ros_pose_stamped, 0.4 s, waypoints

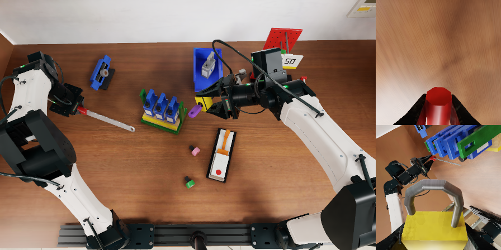R 349 -4 237, 10 90 -43, -53 -32 -78, 44. L 413 430 65, 9 0 -100, 93 -36 8, 21. Camera 56 36 790, 37 1 -93, -1 -100 -1
right_pose: {position: {x: 0.3492, y: -0.0040, z: 0.2368}, orientation: {x: -0.806, y: 0.261, z: 0.108, w: 0.521}}
right_gripper: {position: 0.0438}
left_pose: {position: {x: 0.4128, y: 0.4302, z: 0.0648}, orientation: {x: 0.824, y: 0.565, z: 0.035, w: 0.026}}
left_gripper: {position: 0.0208}

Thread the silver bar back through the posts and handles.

right_pose: {position: {x: 0.3492, y: -0.0040, z: 0.2368}, orientation: {x: -0.806, y: 0.261, z: 0.108, w: 0.520}}
right_gripper: {position: 0.0304}
left_pose: {position: {x: 0.5190, y: 0.4412, z: 0.1272}, orientation: {x: 0.781, y: 0.521, z: 0.195, w: 0.284}}
left_gripper: {position: 0.0077}
